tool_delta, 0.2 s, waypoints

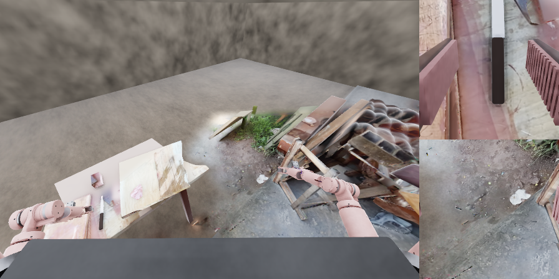R 460 722 520, 1 68 73, 100 -2 1, 81. L -634 774 278, -18 91 38, 90 0 44, 46. Base. Camera 909, 0 68 73, 100 0 0

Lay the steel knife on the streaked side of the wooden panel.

R501501500500500500500 L486503567500499499499
